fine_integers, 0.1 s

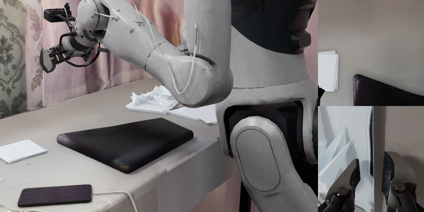R 477 -291 18, 17 53 -83, 32 -83 -46, 25. L 454 235 224, 79 -13 -60, -16 -99 1, 121. Camera -445 994 451, 57 -77 -30, -80 -60 0
47680,-29134,1835,-25622,-3540,-3475,2547,45379,23518,22364,27327,-2149,13612,12060

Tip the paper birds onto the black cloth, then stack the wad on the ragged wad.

47683,-29130,1834,-25626,-3546,-3471,2531,45379,23518,22364,27327,-2149,13612,12060
